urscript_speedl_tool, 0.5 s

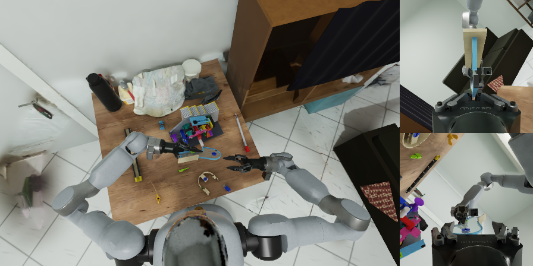R 114 1025 238, -99 -17 -2, 13 -66 -74, 75. L -7 990 283, 98 14 -10, -18 74 -65, 5. Camera 1264, -1 93 36, 100 1 0

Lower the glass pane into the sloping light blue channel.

speedl(in_tool([0.009, 0.017, -0.004, 0.17, -0.64, 0.29]), a=5) # right
rq_move(63) # right
speedl(in_tool([0.030, -0.032, 0.050, 0.50, 0.00, -0.49]), a=5) # left
rq_move(255) # left
